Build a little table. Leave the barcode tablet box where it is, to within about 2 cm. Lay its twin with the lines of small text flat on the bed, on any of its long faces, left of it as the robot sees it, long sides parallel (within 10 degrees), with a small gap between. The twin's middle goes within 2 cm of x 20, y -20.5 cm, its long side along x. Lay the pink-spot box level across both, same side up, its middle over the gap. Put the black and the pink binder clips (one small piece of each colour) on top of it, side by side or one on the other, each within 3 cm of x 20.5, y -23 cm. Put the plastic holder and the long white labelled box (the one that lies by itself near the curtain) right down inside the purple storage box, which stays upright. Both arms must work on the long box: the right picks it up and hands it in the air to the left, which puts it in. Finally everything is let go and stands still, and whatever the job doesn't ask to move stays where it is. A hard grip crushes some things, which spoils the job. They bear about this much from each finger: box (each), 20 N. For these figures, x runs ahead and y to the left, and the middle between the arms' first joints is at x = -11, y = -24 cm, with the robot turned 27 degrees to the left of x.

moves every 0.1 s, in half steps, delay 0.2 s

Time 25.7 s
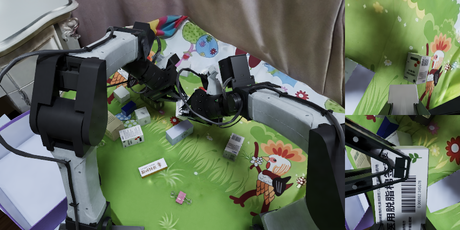C554 R509640355431567529571569510026 L510639365570571496570430486016

hold
hold
R500500500500500500520
R500500500500500500520
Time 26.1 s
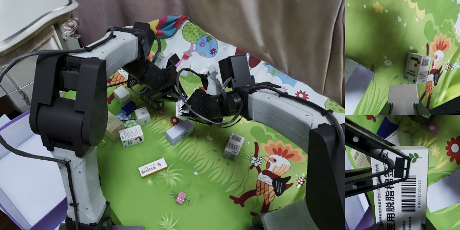C554 R509640355431567529571570510026 L510639365570571496570430486016

R500500500500500500511
hold
hold
hold
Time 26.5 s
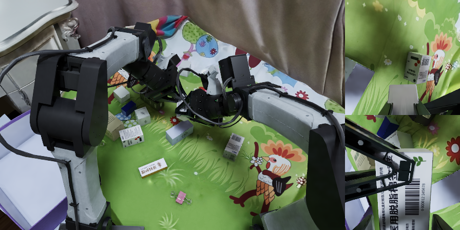C554 R509640355431566529571570510046 L510639365569572495571431486017

L486486501
L474474502
L450464499500498502500
L430450506506496503500
L427446513512496503500
R509506505 L415456512517494510500
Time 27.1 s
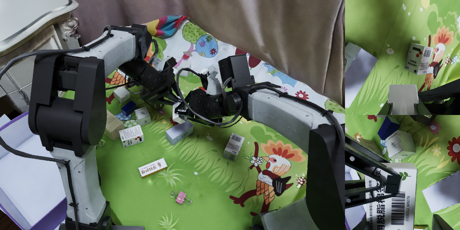C554 R508640355430566528570570511046 L506638362569572491572431492017

R515510509499508494500 L404470505518492516500
R519512512499510492500 L389482498514488525500
R523516514499512490500 L405490497512490523500
R521508506497508494500 L420502485506492522500
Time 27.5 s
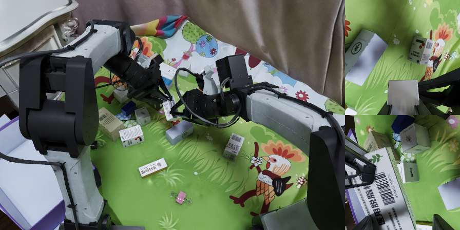C554 R506638354427563526568572514047 L496634361568573493573432495017

R516498497 L421514475498494522500
R511490493 L407516470496490524500
R506484495 L426508479500492520500
R507474493504496504500 L426508477500494522500
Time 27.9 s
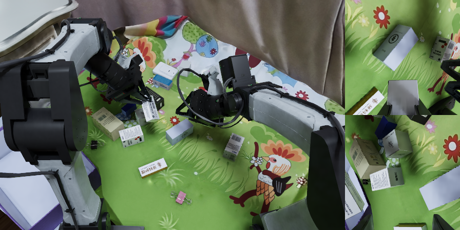C554 R510640355432568529572569508047 L483635359560580498580440500017

R513468491504496504500 L421508473498494522500
R515460491507494505500 L407512468496490524500
R506458497511492505500 L425510475498494520500
R492460499510490503500 L427510473496494522500
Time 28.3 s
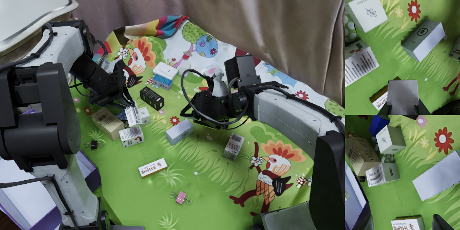C554 R514640352434570528574568504047 L470637356552586500585448508017

R480460500512488499500 L421510469496494522500
R478460500512488497500 L406512464494490525500
R480462504512488497500 L425508471496494520500
R470470505511488493508 L427508469494494523500
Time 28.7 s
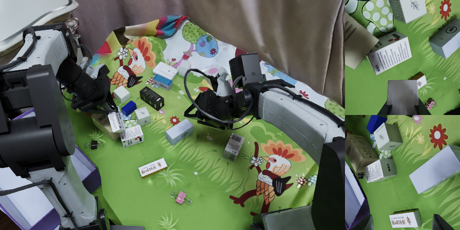C554 R515638351435571527575566504047 L460639353545589500588455513017

R458476504511486489508 L423510467494494523500
R450484503511486485505 L408510462492490525500
R462488505509490487500 L427508467494494521500
R463496507505492486506 L427508467494496523500
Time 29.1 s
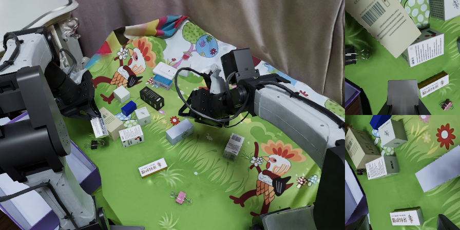C554 R510636350438574526578561511055 L447641349536593501591465521017

R459498508504492484506 L422508465492494523500
R451498509504490482500 L408510460492492525500
R463496507503494486500 L427508467494494521500
R461496510505494486506 L427512467492494523500
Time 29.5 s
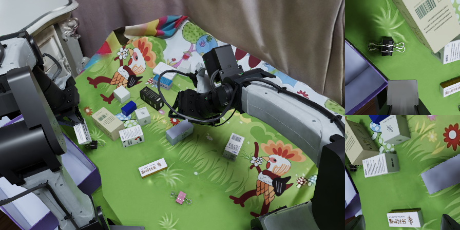C554 R506637350444579524583554516060 L438642345529596500592472526017

R457498508505494486506 L421514467492494525500
R448498507504492484500 L406516462490490527500
R460498506503494488500 L427514467490492521500
R459498508503496486506 L431526466488492521500
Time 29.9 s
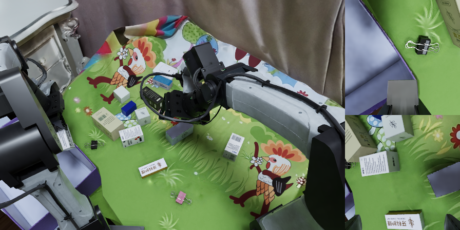C554 R500638350451584523587546520066 L427644341520598499593481532017

R454498506503494484506 L427538467486490523500
R446500507504492484500 L416548462484486526500
R459498508505496487500 L436540464484490520500
R458498506505496487506 L447552465483492514500
